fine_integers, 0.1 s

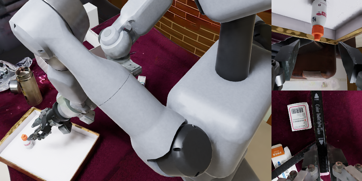R 309 3 85, -16 3 -99, 17 99 0, 14. L 510 293 95, 59 44 -68, -60 80 0, 53. Camera -109 495 899, 41 -53 -74, -79 -61 0
30855,305,8497,-2519,-29644,-261,1410,50952,29259,9541,-7396,22255,3186,5283

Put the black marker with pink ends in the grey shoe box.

31673,-76,8776,-2976,-29595,-310,0,50972,29267,9552,-7401,22262,3191,5326
